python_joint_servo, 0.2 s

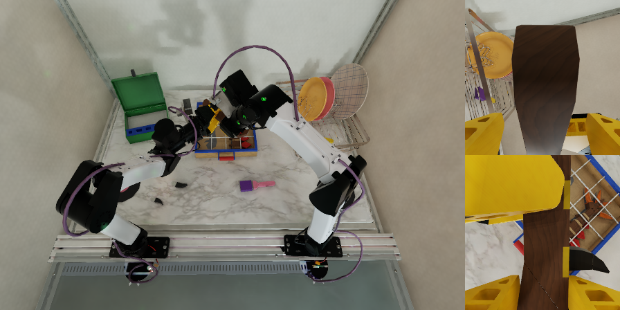R joints 45 105 116 -69 5 -10, 336 -14 282, 44 29 -85, 74 -65 17, 34. L joints -25 92 44 55 26 -81, 376 36 281, 60 -79 13, -25 -2 97, 59. Camera -116 -2 854, 51 -2 -86, -1 -100 2
right.servo_j([0.788, 1.837, 2.027, -1.209, 0.088, -0.179])
right.gripper.move(0.034)
left.servo_j([-0.441, 1.599, 0.772, 0.968, 0.460, -1.417])
left.gripper.move(0.059)

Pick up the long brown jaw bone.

right.gripper.move(0.000)
left.servo_j([-0.441, 1.597, 0.771, 0.965, 0.438, -1.411])
left.gripper.move(0.060)
